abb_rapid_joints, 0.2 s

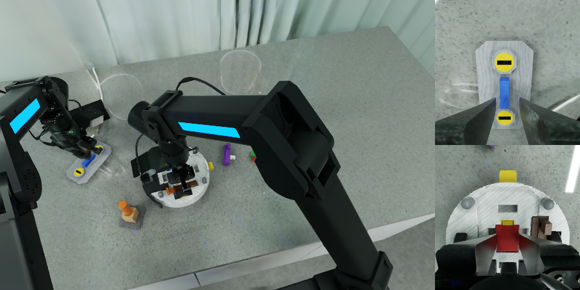R joints 38 132 100 -56 2 -54, 346 18 76, 1 -1 -100, -100 -5 -1, 29. L joints 1 144 116 -60 1 43, 480 262 48, -1 0 -100, 68 74 0, 28. Camera 28 15 713, 50 -15 -85, -26 -96 1
T_ROB_R: MoveAbsJ [38.1,132.4,100.1,-56.1,2.0,-54.0], vmax, fine, tool0;
T_ROB_R: g_MoveTo 29.4;
T_ROB_L: MoveAbsJ [0.5,144.5,116.1,-59.7,0.5,43.1], vmax, fine, tool0;
T_ROB_L: g_MoveTo 27.7;

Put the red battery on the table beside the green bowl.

T_ROB_R: MoveAbsJ [38.1,132.4,100.1,-56.1,1.9,-53.9], vmax, fine, tool0;
T_ROB_R: g_MoveTo 0.0;
T_ROB_L: MoveAbsJ [0.5,144.2,116.2,-60.3,0.5,43.1], vmax, fine, tool0;
